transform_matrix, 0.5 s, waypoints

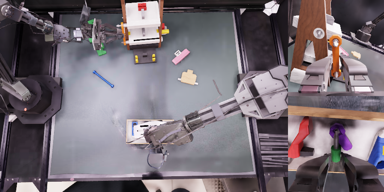R -119 -7 20, 16 0 -99, -4 100 0, 16. L 247 113 109, 5 -100 -6, -93 -7 37, 12. Camera -160 30 802, 21 0 -98, -2 -100 0
right matrix: -0.986 -0.043 0.163 -0.119 -0.043 0.999 0.004 -0.007 -0.163 -0.003 -0.987 0.020; gripper: 0.016
left matrix: 0.369 -0.928 0.051 0.247 -0.037 -0.070 -0.997 0.113 0.929 0.366 -0.060 0.109; gripper: 0.012

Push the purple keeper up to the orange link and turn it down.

right matrix: -0.986 -0.037 0.164 -0.109 -0.037 0.999 0.002 -0.007 -0.164 -0.004 -0.986 0.060; gripper: 0.000
left matrix: 0.371 -0.927 0.051 0.247 -0.024 -0.064 -0.998 0.114 0.928 0.369 -0.046 0.109; gripper: 0.023
